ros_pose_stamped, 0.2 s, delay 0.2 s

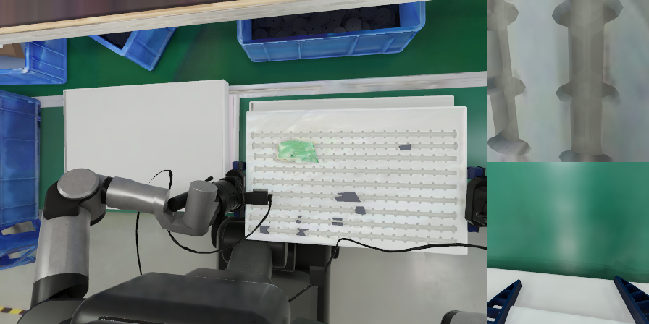R 211 -579 43, 16 17 -97, -99 1 -16, 102. L 224 -4 42, 15 -25 -96, -99 1 -16, 102. Camera 300 -198 995, -1 22 -98, 0 -98 -22
right_pose: {position: {x: 0.2110, y: -0.5791, z: 0.0425}, orientation: {x: -0.703, y: 0.701, z: 0.003, w: 0.117}}
right_gripper: {position: 0.1022}
left_pose: {position: {x: 0.2236, y: -0.0037, z: 0.0422}, orientation: {x: 0.688, y: -0.711, z: 0.142, w: 0.034}}
left_gripper: {position: 0.1022}

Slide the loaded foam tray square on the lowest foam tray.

right_pose: {position: {x: 0.2111, y: -0.5790, z: 0.0354}, orientation: {x: -0.705, y: 0.699, z: 0.005, w: 0.119}}
left_pose: {position: {x: 0.2230, y: -0.0068, z: 0.0361}, orientation: {x: 0.686, y: -0.712, z: 0.147, w: 0.034}}
